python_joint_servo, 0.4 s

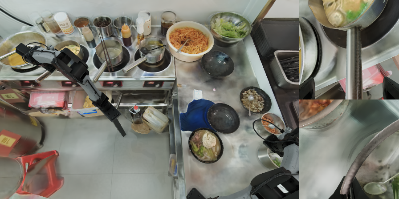R joints -7 123 101 -49 -1 -2, 486 -462 75, 31 -3 -95, -9 -100 0, 5. L joints 109 96 79 -43 23 93, -71 814 175, 22 56 -80, 23 -82 -52, 77. Camera -88 -91 965, 31 31 -90, 70 -72 0
right.servo_j([-0.129, 2.150, 1.754, -0.855, -0.015, -0.037])
right.gripper.move(0.005)
left.servo_j([1.894, 1.673, 1.380, -0.747, 0.399, 1.619])
left.gripper.move(0.077)

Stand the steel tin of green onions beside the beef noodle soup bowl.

right.servo_j([-0.109, 2.091, 1.780, -0.937, -0.010, -0.019])
right.gripper.move(0.000)
left.gripper.move(0.078)
